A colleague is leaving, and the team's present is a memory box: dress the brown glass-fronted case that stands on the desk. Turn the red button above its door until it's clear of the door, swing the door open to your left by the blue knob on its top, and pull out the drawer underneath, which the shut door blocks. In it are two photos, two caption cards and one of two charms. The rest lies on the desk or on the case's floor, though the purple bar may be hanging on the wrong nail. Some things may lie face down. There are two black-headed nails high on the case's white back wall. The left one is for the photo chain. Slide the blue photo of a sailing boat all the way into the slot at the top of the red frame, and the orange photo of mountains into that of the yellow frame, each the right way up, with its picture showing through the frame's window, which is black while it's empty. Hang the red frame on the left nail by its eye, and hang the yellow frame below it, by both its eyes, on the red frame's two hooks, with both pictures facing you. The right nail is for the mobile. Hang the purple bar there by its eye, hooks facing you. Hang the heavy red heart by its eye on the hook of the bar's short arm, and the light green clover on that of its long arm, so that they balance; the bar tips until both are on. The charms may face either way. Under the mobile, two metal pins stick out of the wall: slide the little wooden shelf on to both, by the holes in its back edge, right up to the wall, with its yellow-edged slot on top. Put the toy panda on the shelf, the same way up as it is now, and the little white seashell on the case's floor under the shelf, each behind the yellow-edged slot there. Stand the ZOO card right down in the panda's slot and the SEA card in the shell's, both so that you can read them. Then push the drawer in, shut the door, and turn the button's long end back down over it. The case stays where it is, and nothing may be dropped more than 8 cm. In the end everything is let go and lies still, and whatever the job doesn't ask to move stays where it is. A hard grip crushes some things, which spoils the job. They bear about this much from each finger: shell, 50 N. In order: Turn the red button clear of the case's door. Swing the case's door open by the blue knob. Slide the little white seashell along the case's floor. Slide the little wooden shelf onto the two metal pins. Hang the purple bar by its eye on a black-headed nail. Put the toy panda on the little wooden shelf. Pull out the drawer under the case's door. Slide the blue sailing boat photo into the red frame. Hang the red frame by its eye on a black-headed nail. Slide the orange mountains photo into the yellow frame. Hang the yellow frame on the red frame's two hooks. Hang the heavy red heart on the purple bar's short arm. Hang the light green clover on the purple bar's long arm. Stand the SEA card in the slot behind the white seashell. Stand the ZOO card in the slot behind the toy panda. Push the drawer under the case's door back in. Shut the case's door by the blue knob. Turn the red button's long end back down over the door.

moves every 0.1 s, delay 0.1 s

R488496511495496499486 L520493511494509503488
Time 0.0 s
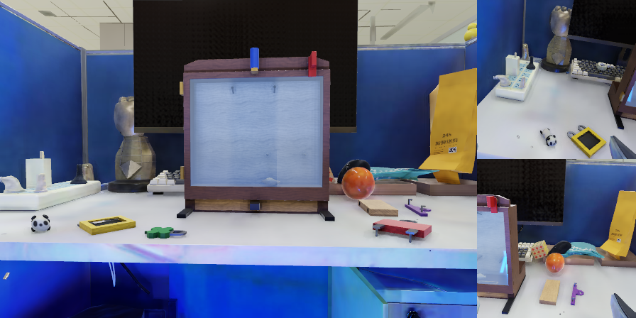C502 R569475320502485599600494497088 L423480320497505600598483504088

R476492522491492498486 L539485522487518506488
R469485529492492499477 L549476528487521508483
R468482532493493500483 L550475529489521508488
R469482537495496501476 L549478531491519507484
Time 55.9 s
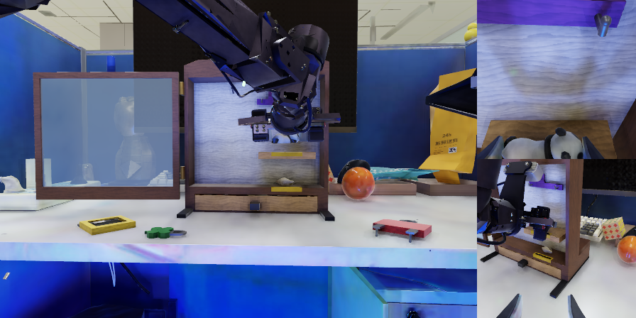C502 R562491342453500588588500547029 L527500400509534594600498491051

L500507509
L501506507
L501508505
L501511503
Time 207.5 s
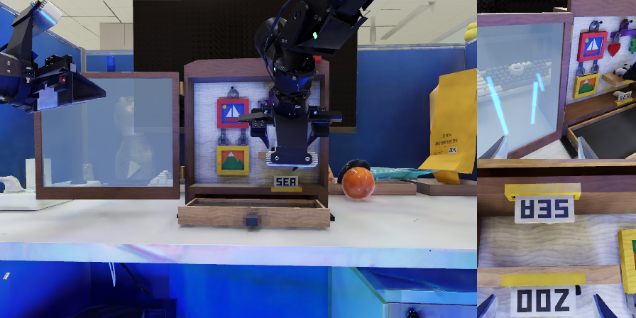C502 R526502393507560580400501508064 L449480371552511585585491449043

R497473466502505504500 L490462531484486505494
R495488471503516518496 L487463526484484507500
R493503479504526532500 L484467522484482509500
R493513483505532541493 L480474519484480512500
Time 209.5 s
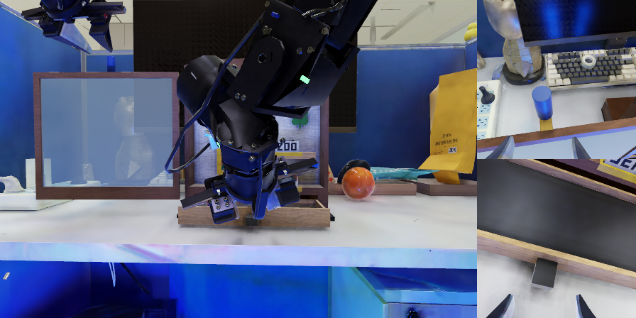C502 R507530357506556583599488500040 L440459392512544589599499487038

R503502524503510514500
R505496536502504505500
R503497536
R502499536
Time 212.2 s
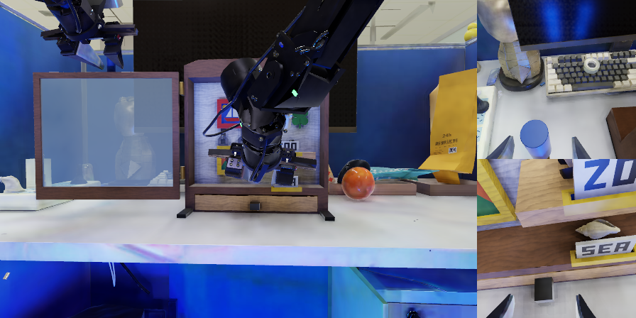C502 R517515388506548588596522482040 L442465402512544589599500487038

R532450496513514533493 L500499502
R531451493513513533493
R532452491513512533494 L500501502501500500462
R533454488513511533500 L501501502501500500462
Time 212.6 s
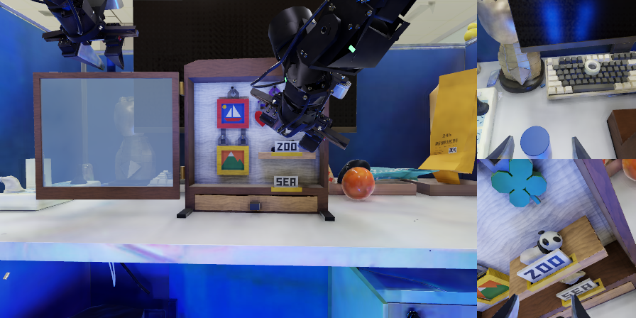C502 R530496386505533594574562474033 L442464403512543589599500487022

R534456484513510533500 L500502501500500500478
R534456482514509534500 L501502500499500500485
R533458479515507534500 L502502480499501500485
R533460477515506533500 L503503459499502500485
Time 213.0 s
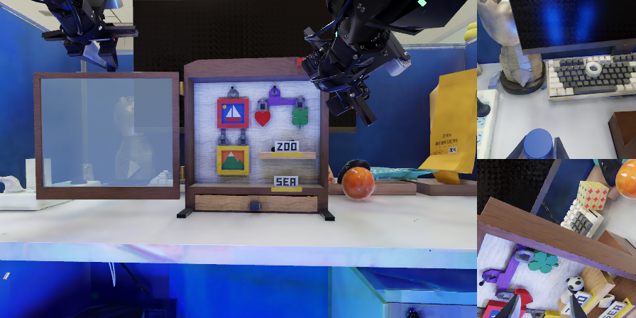C502 R543478380507516598538591482032 L441464401512542590599500487016

R527468478513504528500 L509503447498503500490
R522475481511503523500 L516503448499505500490
R515484485507502517500 L524503451499508500490
R511488488505501513500 L531503454499509500490
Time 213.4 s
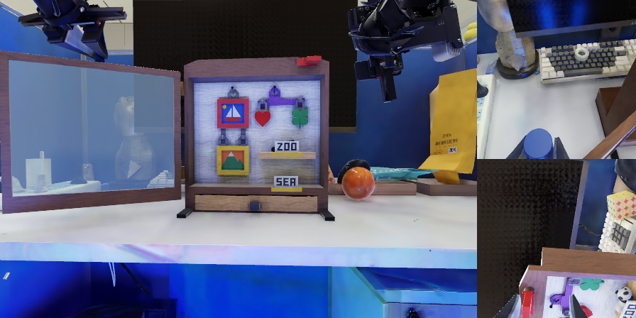C502 R553466373510503600508600497032 L445464381516543589598500482016

R507494492503500509500 L539503460499511500490
R505498494502500506500 L544502464499513500490
R502500496501500503500 L551502470499516500490
R500501498 L557502475499518500490
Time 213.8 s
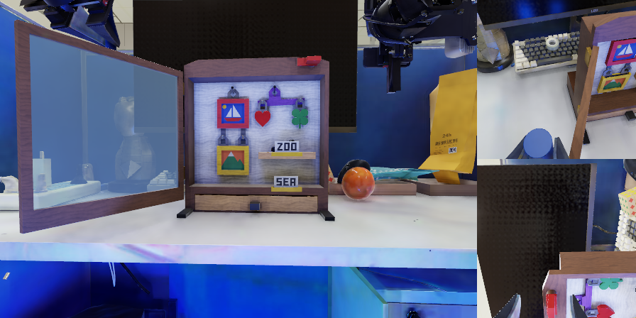C502 R555464371510499600500600501032 L459464367527544586595500470016

R500502498 L561501484500517499490
R500503498 L561500492501517499490
R500503498 L556500503501513499490
R501503499 L551500509500509500490
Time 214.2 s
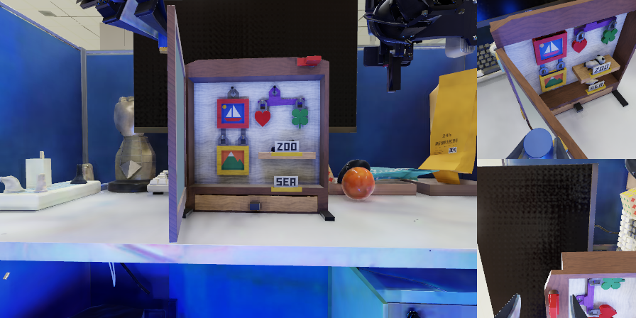C502 R555464370510499600500600501032 L483464363546543578586500449016

R501502499 L548500518500507500490
L545500523500505500490
L540499529500503500490
L536499534
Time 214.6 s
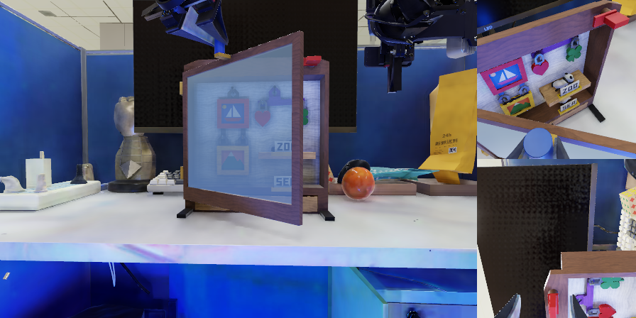C502 R555464370510499600500600501032 L501464372552543574582500442016

L528499539
L523499542
L515499534
L509499525500499500490
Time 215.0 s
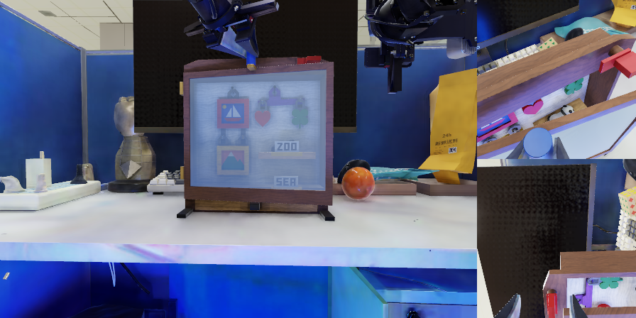C502 R555464370510499600500600501032 L511464388551543574582500443016

L504500512
L501500503
hold
hold
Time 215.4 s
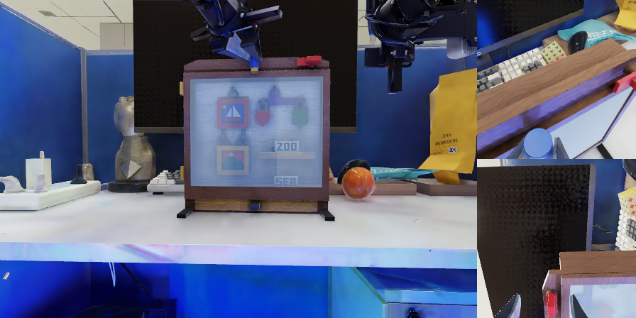C502 R555464370510499600500600501032 L512464390551544574582500443016

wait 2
R481500506 L500500501500500499521
R462500512 L501500501500500499521
R454499516 L501500501500500500515
R459496517
R476496523 L492491490
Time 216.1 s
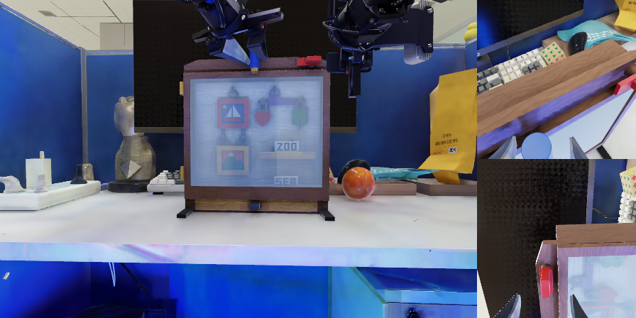C502 R539465376508500600499600500032 L513464391551543574582500443035

R490497528 L486484480
R500498526 L476482473
R501499522 L468486471
R500499513 L461495469
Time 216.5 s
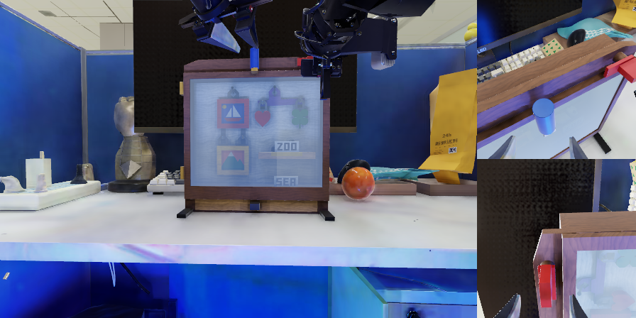C502 R537464386510500600499600501032 L505460381551544574582500443035

R499500505 L455499469
L462499473
L470498478
R499500501500500500468 L480500485
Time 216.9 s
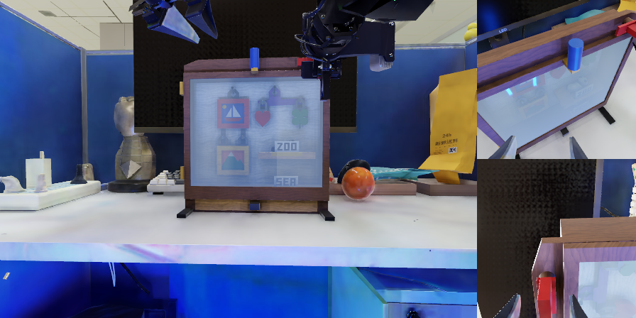C502 R537464387510500599499600500032 L488461371550544574583499444035

R499500501500500500468 L485500488
R499499501500500500483 L490500492
R499499501500500500493 L493499494
R499499500499500482493 L497499496
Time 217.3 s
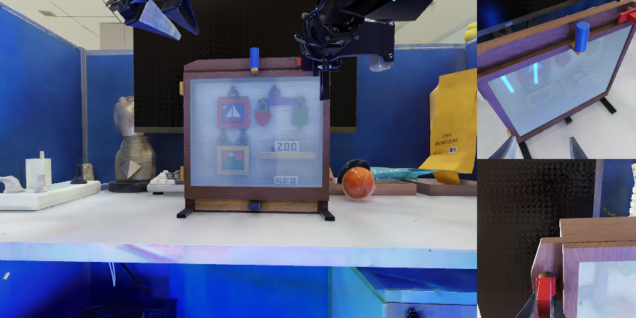C502 R537464387510500599499600500008 L484461368551544574583499444035

R499500500497500464493 L499499498
R499500500496500453493
R499500500496500451493
R499500500496500450493
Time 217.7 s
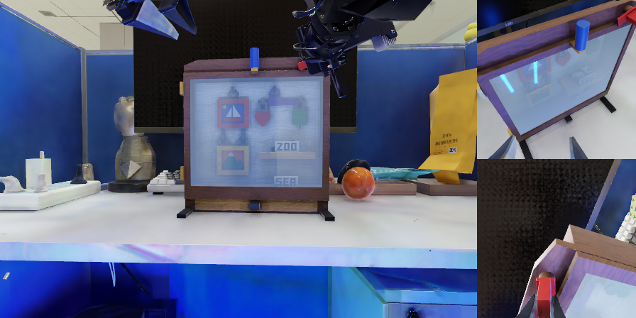C502 R537464387510499599547588496008 L484461368551544574583499444035

R499501500496500450493
R499501500495500450493
R499501499495500450493
R499502499495500449493
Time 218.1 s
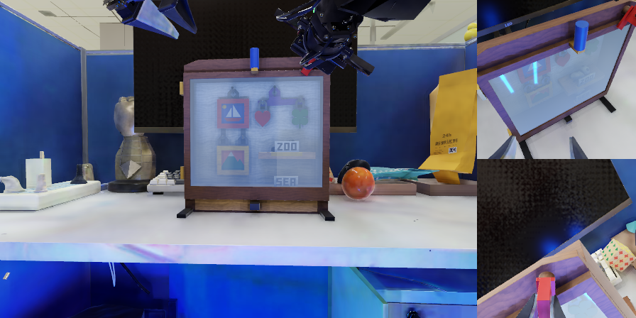C502 R537464387510499600590543492008 L484461367551543574582499443035

R499502499495500449493
R499502499497500467493
R500502499498500485493
R500502499499500496493
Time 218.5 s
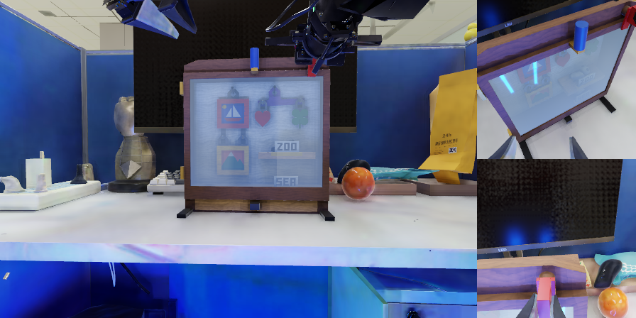C502 R537464387509499600600501491008 L484461367551543574582500443035

R500502499
R500502499
R500502499
R500502499
R500502499
R500502499499500500521
R500502499499500500521
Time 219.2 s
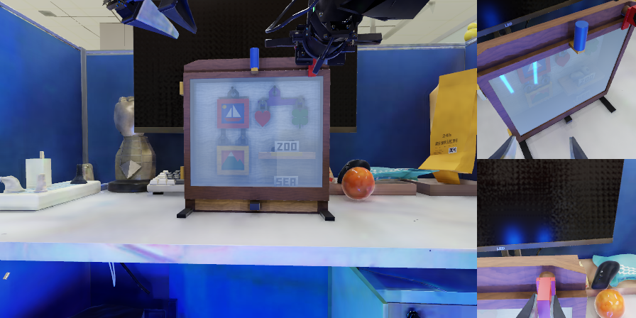C502 R537464387509499600600500491013 L484461367551543574582500443035

R500501499500500500515
hold
R501497500
R501497500
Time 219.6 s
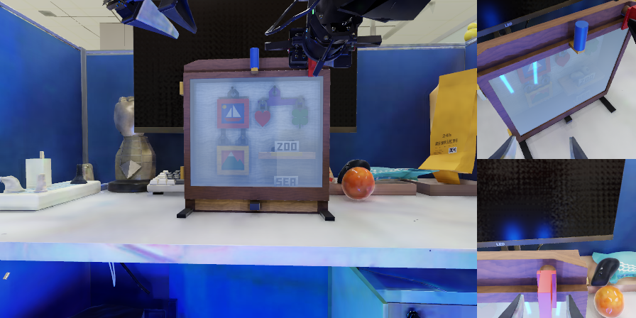C502 R536465387509500600600500491027 L484461367551543574582500443035

R501498500
hold
hold
R500500486
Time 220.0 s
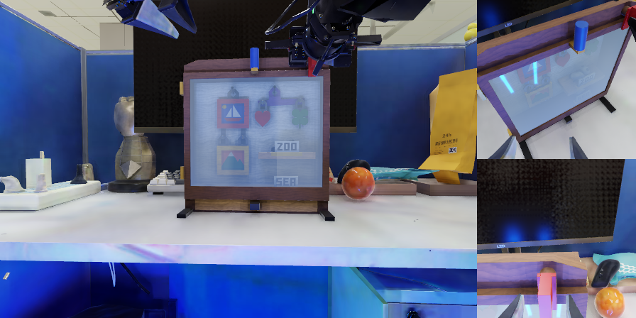C502 R536465387509500600600500491027 L484461367551543574582500443035

R499501471
R504502465
R510505465
R513507469
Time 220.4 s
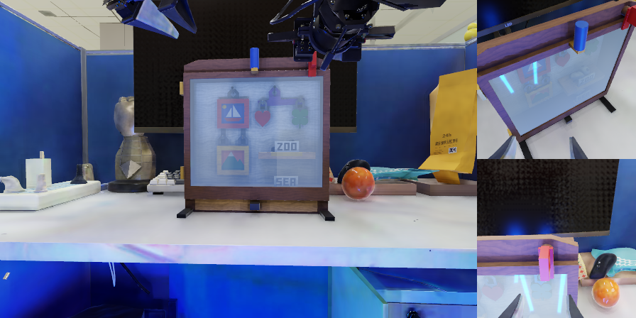C502 R538466374508500600600500492027 L484461367551543574582500443035

R508504481
R507504484
R506506483
R506505484
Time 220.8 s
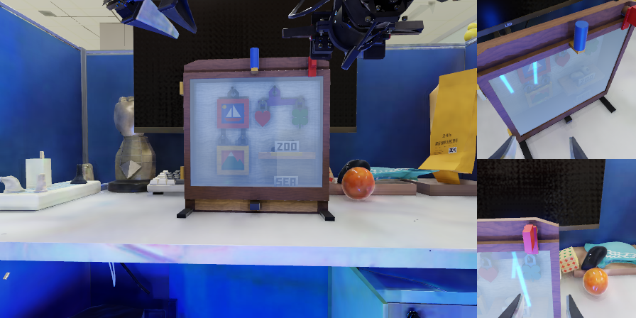C502 R541468366509499600600501491027 L484461367551543574582500443035

R505504487
R505503490
R504503492
R503503493
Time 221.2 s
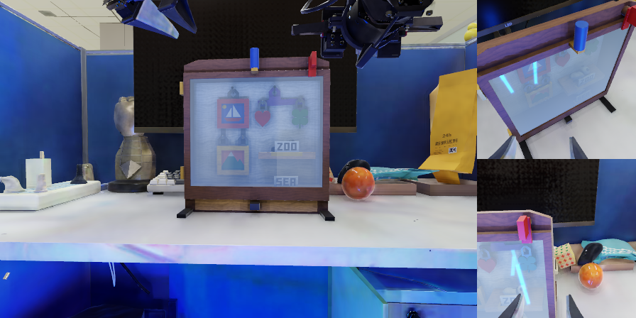C502 R543469362509499600600501491027 L484461367551543574582500443035

R502504493
R503503493
R503503494
R502503496
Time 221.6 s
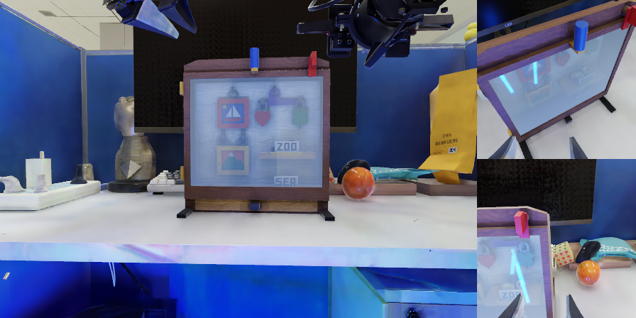C502 R544469359509499600600501491027 L484461367551543574582500443035

R501503499
R500502500
hold
hold
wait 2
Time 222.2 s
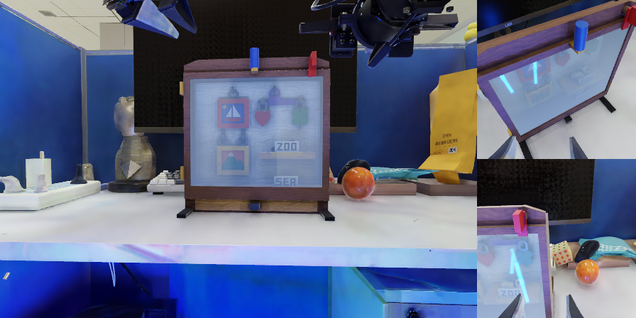C502 R544470358509499600600501491027 L484461367551543574582500443035

hold
hold
hold
hold
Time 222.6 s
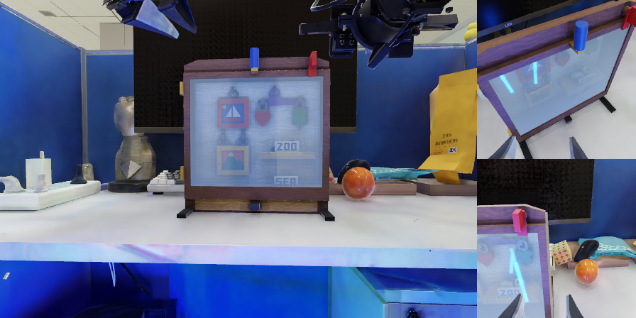C502 R544470358509499600600501491027 L484461367551543574582500443035

hold
hold
hold
hold
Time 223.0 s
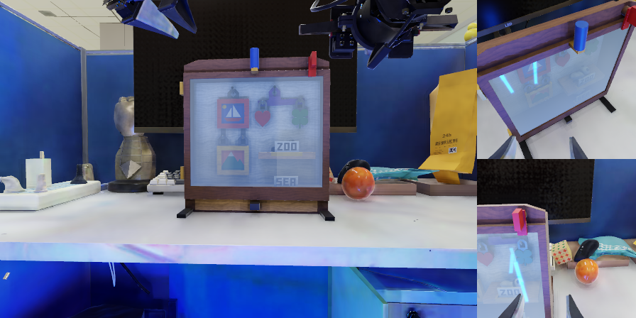C502 R544470358509499600600501491027 L484461367551543574582500443035

done
